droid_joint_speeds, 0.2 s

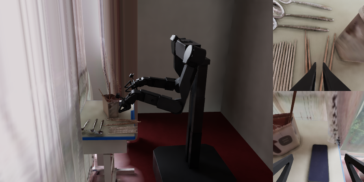R joints 4 5 -1 -104 -5 1 33, 444 -230 145, 92 1 -38, 2 -100 1, 99. L joints 19 -8 -28 86 15 24 -60, 510 116 94, 63 -8 -77, -5 -100 6, 12. Camera 549 1788 861, -9 -93 -34, -100 10 0

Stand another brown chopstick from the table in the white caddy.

[0.00, 0.00, 0.00, 0.00, 0.00, 0.00, 0.00, 0.01, 0.27, 0.07, 0.00, -0.57, 0.02, 0.09, -0.35, 0.87]
